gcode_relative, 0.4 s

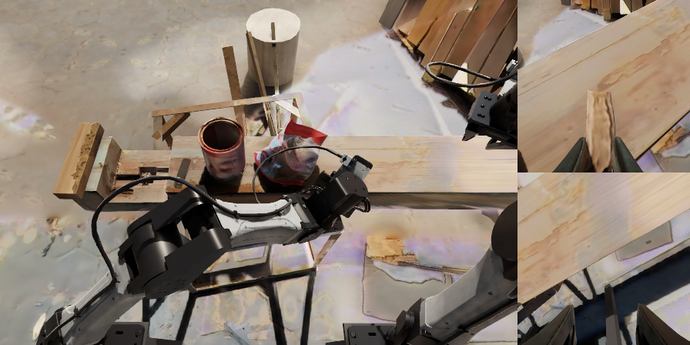R 351 -454 211, 16 -10 -98, -50 -87 0, 41. L 346 -233 54, 72 -50 -48, -59 -81 -5, 17. Camera -10 -30 703, 50 1 -87, 0 -100 -1

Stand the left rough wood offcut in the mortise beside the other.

T1 G91 G1 X0.0 Y0.0 Z0.0 A0.0 B0.0 C0.0 S41.8
T2 G91 G1 X-43.4 Y36.3 Z9.5 A0.9 B1.3 C-2.8 S0.0
